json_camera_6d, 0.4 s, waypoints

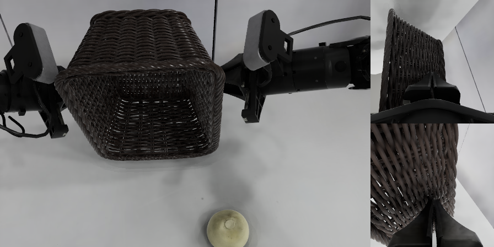R 36 -63 626, -90 7 44, 19 -84 51, 0. L -140 -53 641, 78 -8 63, -37 -86 35, 0. Camera 613, 0 -65 -76
{"right": {"position": [0.036, -0.063, 0.626], "rotation": [-0.401, -0.541, -0.739, 0.189, -0.839, 0.511], "gripper": 0.000}, "left": {"position": [-0.140, -0.053, 0.641], "rotation": [-0.509, 0.506, 0.697, -0.373, -0.859, 0.351], "gripper": 0.000}}

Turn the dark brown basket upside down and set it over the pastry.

{"right": {"position": [0.046, -0.037, 0.590], "rotation": [-0.440, -0.266, -0.858, 0.065, -0.962, 0.265], "gripper": 0.000}, "left": {"position": [-0.084, -0.037, 0.587], "rotation": [-0.516, 0.132, 0.846, -0.087, -0.991, 0.101], "gripper": 0.000}}
